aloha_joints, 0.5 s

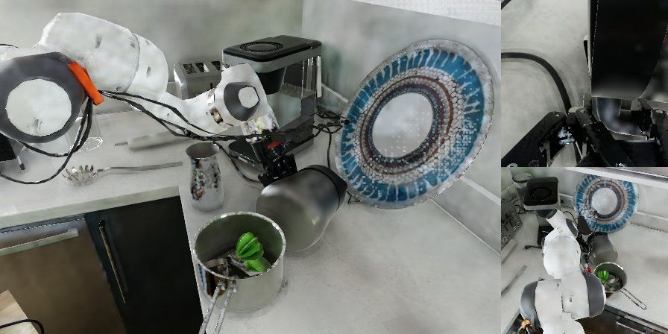R joints -5 37 0 -84 -35 119 -85, 711 -175 29, 0 -51 -86, -99 -10 6, 44. Camera 131 -556 550, 63 56 -53, 65 -76 -2
[-0.085, 0.640, -0.005, -1.466, -0.602, 2.083, -1.478, 0.50]

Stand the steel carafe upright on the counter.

[-0.085, 0.652, -0.016, -1.476, -0.615, 2.111, -1.444, 0.04]
